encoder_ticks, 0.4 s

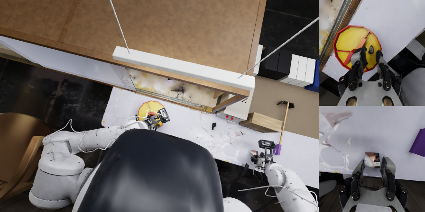R joints -22 12 -23 -97 -10 -6 17, 221 -550 12, 33 3 -94, 11 -99 0, 48. L joints 74 -56 -30 -125 74 15 -71, 254 38 70, 36 -31 -88, -77 -64 -8, 24. Camera 183 0 1027, 17 4 -98, 25 -97 0
1801,2179,1784,948,1939,1984,2245,48,2895,1406,1703,621,2889,2215,1244,24

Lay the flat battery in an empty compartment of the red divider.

1807,2155,1821,840,1860,1990,2326,3,2978,1611,1656,528,2831,2160,1466,40
